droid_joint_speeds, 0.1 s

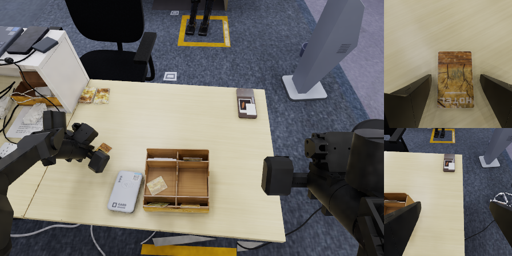R joints 1 70 74 -44 1 0, 355 -250 304, 76 -1 -65, 0 -100 1, 86. L joints 12 134 97 -30 20 39, 522 297 14, 42 -26 -87, -53 -85 0, 61. Camera 156 -41 696, 57 1 -82, 2 -100 0

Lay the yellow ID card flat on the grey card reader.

[0.00, 0.00, 0.00, 0.00, 0.00, 0.00, 0.00, 0.00, -0.03, -0.04, 0.01, 0.03, 0.00, 0.40]
